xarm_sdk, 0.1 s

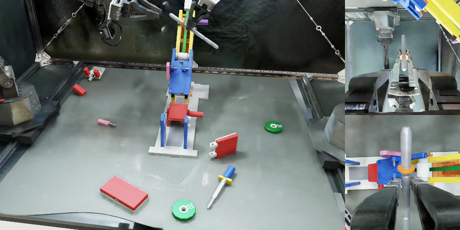R 126 -20 286, 0 54 -84, 100 0 0, 9. L 123 68 314, -1 -95 -30, 100 -1 1, 28. Camera -745 -87 587, 82 11 -56, 13 -99 0
right.set_servo_cartesian([125.8, -20.0, 286.1, 179.9, -32.5, 90.2])
right.set_gripper_position(114)
left.set_servo_cartesian([123.4, 68.3, 314.4, 178.9, 72.5, 88.2])
left.set_gripper_position(361)

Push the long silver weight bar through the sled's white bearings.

right.set_servo_cartesian([125.7, -20.0, 286.2, 179.8, -32.5, 90.2])
right.set_gripper_position(0)
left.set_servo_cartesian([125.8, 61.1, 310.8, 180.8, 72.3, 90.4])
left.set_gripper_position(359)
